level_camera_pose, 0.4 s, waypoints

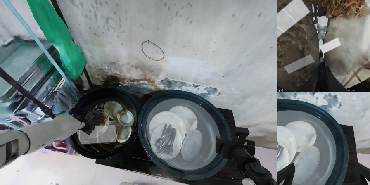R 403 624 184, 21 62 76, 98 -17 -13, 89. L -340 965 346, 12 99 9, 86 -5 -51, 11. Base. Head 8 55. Camera 1723, 0 82 58, 100 0 0
R601656296521562576598483487089 L415741336512599509586495449011 B500500500 E500500

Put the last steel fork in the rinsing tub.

L416732335511599509586495448000
